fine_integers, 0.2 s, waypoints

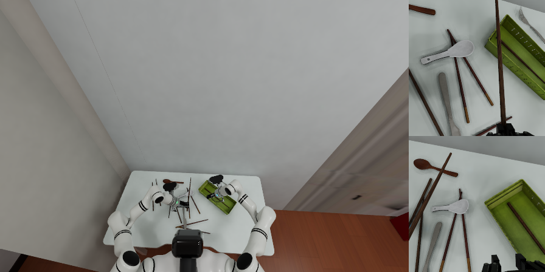R 444 -98 151, 23 35 -91, 38 -89 -24, 28. L 364 60 174, 16 -41 -90, -5 -91 41, 6. Camera -73 -64 1306, 70 1 -72, 1 -100 0
44367,-9781,15056,-27540,-5035,-4291,2772,36364,5964,17386,27070,-178,2366,614

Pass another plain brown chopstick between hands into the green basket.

44111,-7110,17005,-27245,-3257,-4523,2812,37076,3431,19599,26329,-56,2205,0
